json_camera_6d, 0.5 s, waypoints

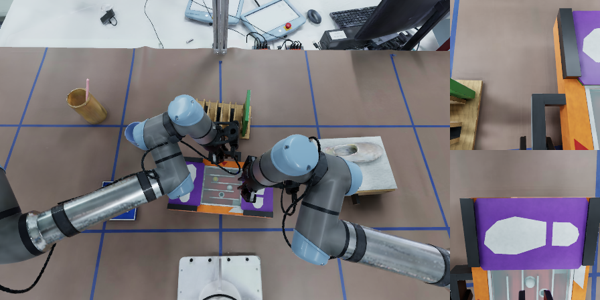R 53 105 701, -27 32 91, -8 93 -35, 25. L -2 11 817, 32 35 88, -7 93 -35, 25. Camera 820, 2 -35 -94
{"right": {"position": [0.053, 0.105, 0.701], "rotation": [0.958, 0.173, 0.228, -0.085, 0.932, -0.351], "gripper": 0.025}, "left": {"position": [-0.002, 0.011, 0.817], "rotation": [0.945, -0.047, -0.322, -0.072, 0.934, -0.349], "gripper": 0.025}}

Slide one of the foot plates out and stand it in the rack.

{"right": {"position": [0.052, 0.107, 0.706], "rotation": [0.958, 0.170, 0.232, -0.082, 0.934, -0.348], "gripper": 0.025}, "left": {"position": [0.000, 0.013, 0.818], "rotation": [0.946, -0.055, -0.320, -0.063, 0.935, -0.349], "gripper": 0.000}}
